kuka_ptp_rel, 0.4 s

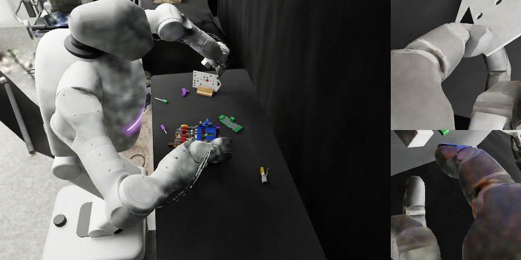R joints 75 -58 -7 105 -78 -16 -22, 443 -77 158, 8 64 -76, -98 19 5, 21, tips -44 -80 196, -42 -107 196, -24 -78 97, -5 -82 91, 16 -87 80. L joints 102 -9 -100 46 22 6 -29, 531 433 110, -26 5 -96, 37 93 -5, 0, tips -38 90 189, -39 95 188, -25 77 99, -5 79 94, 14 83 85. Camera 259 -829 1058, 8 68 -73, 99 -12 0

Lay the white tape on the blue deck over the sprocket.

R: GRIP(23.4)
L: PTP_REL {A1 1.11, A2 0.04, A3 -0.37, A4 1.10, A5 0.05, A6 0.09, A7 0.20}
